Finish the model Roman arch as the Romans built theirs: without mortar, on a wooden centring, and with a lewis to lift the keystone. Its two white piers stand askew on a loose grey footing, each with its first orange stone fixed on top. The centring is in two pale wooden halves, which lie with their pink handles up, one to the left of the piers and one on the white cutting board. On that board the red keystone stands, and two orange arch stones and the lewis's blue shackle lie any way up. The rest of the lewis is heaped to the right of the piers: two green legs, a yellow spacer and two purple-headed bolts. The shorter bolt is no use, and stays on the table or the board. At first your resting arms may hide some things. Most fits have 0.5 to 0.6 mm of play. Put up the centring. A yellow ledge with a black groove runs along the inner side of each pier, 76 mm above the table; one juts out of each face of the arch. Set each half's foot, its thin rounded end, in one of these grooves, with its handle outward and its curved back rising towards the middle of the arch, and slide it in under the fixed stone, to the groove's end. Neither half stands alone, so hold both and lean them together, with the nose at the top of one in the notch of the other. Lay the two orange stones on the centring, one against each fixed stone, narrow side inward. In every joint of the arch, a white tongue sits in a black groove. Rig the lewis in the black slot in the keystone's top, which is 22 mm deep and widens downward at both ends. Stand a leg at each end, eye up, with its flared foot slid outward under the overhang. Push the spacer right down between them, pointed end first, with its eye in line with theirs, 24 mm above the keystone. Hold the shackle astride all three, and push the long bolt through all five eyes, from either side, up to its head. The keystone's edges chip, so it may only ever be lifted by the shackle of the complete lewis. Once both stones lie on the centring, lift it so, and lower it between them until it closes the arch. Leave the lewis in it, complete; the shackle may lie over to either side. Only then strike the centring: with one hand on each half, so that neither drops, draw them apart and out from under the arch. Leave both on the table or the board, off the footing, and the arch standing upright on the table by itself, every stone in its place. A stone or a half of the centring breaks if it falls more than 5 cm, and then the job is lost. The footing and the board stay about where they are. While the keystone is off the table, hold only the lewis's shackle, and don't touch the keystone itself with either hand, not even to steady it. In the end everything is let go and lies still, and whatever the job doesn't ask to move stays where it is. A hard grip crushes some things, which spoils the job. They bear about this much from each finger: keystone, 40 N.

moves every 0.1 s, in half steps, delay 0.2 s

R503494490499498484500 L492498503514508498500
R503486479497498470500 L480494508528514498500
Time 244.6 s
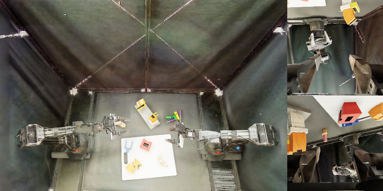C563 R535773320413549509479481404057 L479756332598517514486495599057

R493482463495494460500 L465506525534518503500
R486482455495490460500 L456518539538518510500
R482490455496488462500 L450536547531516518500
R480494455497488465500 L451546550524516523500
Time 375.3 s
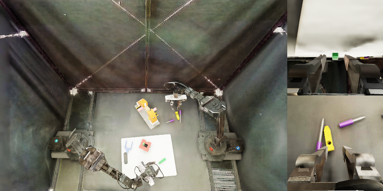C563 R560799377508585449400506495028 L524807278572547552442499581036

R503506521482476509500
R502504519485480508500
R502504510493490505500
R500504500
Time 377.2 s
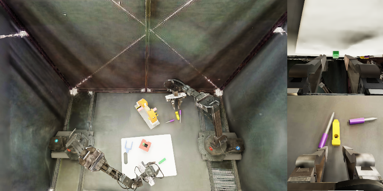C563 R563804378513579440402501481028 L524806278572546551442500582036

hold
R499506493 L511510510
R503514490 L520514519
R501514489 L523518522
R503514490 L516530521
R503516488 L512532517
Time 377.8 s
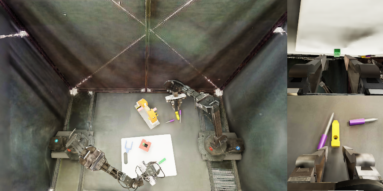C563 R563806377513578439402501481028 L527805280573546551442501582036

R502514487 L510530512
R503512490 L510528512
R499506493 L505526512
R501508494 L501522507
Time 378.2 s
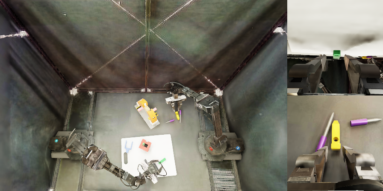C563 R563809375513578439402501481028 L529807281573546551442501582036

R500508491 L497522505
R502508492 L496522503
R501504494 L497522505503500504494
L496520503501500503494
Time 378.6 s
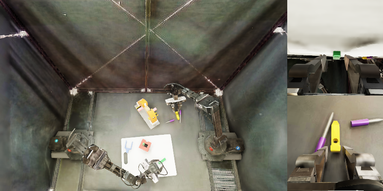C563 R564811373513578439402501481028 L530807282573546551442501582036

L496516503
L497510501
L497512505
L497510501
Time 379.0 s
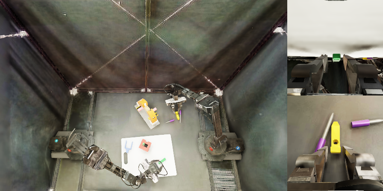C563 R564811373513578439402501481028 L530809282573546551443500582031

R500498500502502501495 L496510503499500502494
R499498502501502503495 L496508503499500502494
L497506501
L496508500
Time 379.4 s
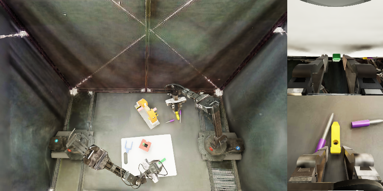C563 R564811372512579440402500481024 L530809283573545551443500582026

L496508500
L496506500
L496508500499500502495
L496508500499498502495
L496506498
L495508497
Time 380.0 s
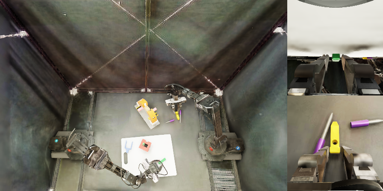C563 R563811372512579440402500481023 L530809283573545551442500582023

L496506498
L496508498
R502500501500500500494 L496508500499500502494
R502500501500500500494 L495508496499502502494
R500500500501500498488 L495508496499502502489
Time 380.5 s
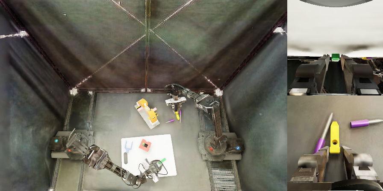C563 R563811372511579440402500481021 L530809283573545552442500581020

R500500500500500500490 L495508497499500502490
R500500500500500500494 L495508496501502503491
R501500498501500498494 L495508496501502503494
R500500500500500500494 L495508496501500503494
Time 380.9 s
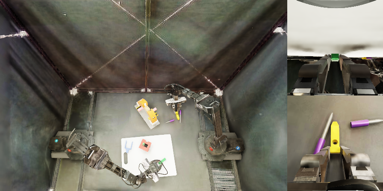C563 R563811373511579440402500481018 L531809283573545552442500581016

R500500500500500500504 L495508496499502502504
L495506496
L496506494
L495506496
L495508497
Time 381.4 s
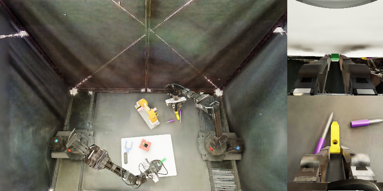C563 R563811373512579440402500481018 L531809283573545552442501581016

L495506497
L495508497
L495504496
L495506496
L495506496
L495504496
L494506495
L495506497
L495488496487490500500
L495468496472480498500
L493458501464472496500
L494450504462472495500
L496442509461470492500
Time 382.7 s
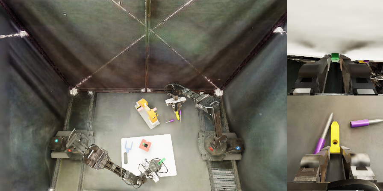C563 R563811373511579440402500481018 L529808283569550552436508577016

L497432514462470490500
L496428518462470490500
L489430522464470491500
L489428522462470490500
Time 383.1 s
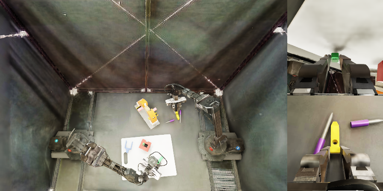C563 R563811373511579440402500481018 L526805285558564551423524559016

L487430522465470490500
L484434523464470491500
L481434524464470491500
L480438528463472493500
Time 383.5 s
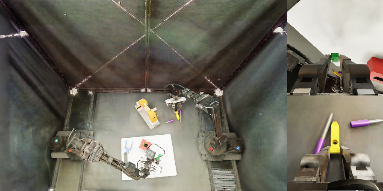C563 R563811373511579440402500481018 L523798288551573545415537536016

L479440530466472492500
L477442529466472492500
L477442529464470491500
L476446526463472493500
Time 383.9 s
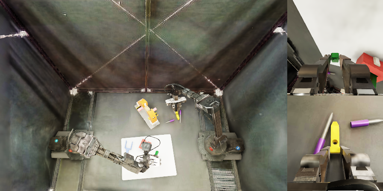C563 R563811373511579440402500481018 L519791292545581538411544511016

L478446527463472493500
L476450526466472492500
L476452531466472492500
L475456528463472493500
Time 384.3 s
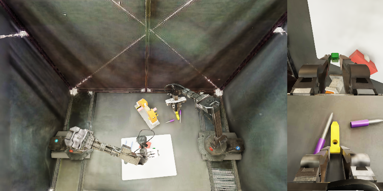C563 R563811373511579440402500481018 L515786296541587527412545484016

L476458526463472493500
L476462526465472494500
L477466524465472494500
L479470521466472492500
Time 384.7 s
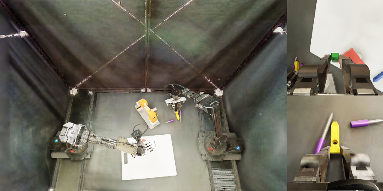C563 R563811373511579440402500481018 L511782301539591514418541460016

L480472522464472491500
L481478520463472493500
L482478518463472493500
L485484517465472494500
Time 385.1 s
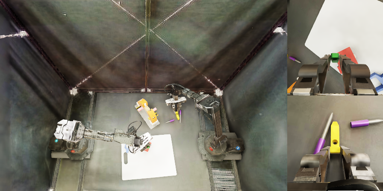C563 R563811373511579440402500481018 L508779304539592502427533440016

L487488514465472494500
L488494510465472494500
L489496508463472493500
L493506505467474495500
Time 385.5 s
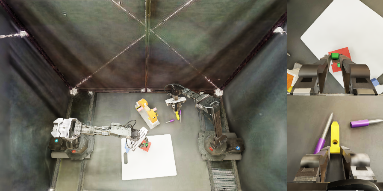C563 R563811373511579440402500481018 L505779307542590488441517421016

L496508503473478496500
L498510499479484498500
L499508497485490499500
L502508501490494497500
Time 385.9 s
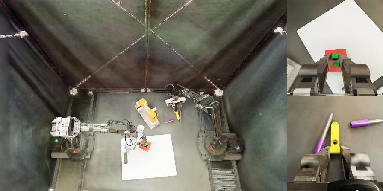C563 R563811373511579440402500481018 L504782308545587480453504412016

L504512502495496497500
L505514503
L504516500496498498500
L503510499
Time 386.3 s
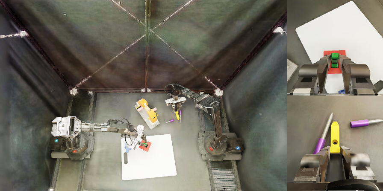C563 R563811373511579440402500481018 L504784308547585477457499410016

L499508502
hold
hold
hold
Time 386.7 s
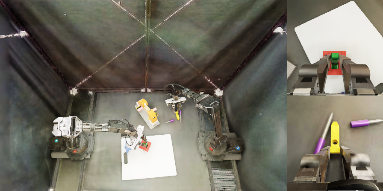C563 R563811373511579440402500481018 L505785308548584476458498409016

hold
L499508502
L499516502
L499522502
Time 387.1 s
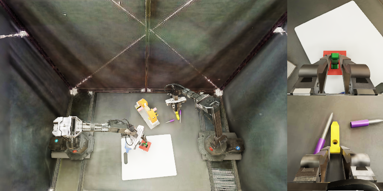C563 R563811373511579440402500481018 L505786308548584476458498409016

L499520502
L499514502
L501514503
L502514501
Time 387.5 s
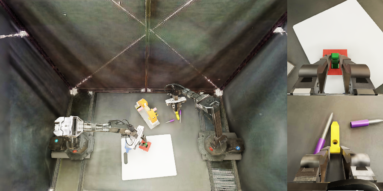C563 R563811373511579440402500481018 L504789308548584476457498410016

L501516498
L500518500
L500510500
L500506500
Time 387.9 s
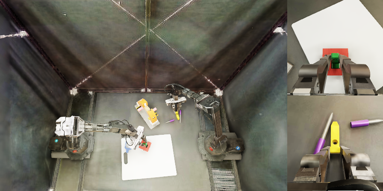C563 R563811373511579440402500481018 L505792308548584476458498409016

hold
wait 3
L508502497
L514502498501500498500
L514502498
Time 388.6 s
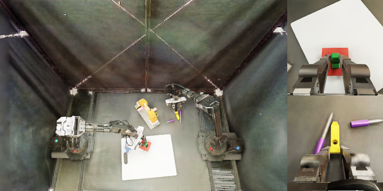C563 R563811373511579440402500481018 L505793308548584476458498409016

L515500496
L512504493
L511504492
L511504492
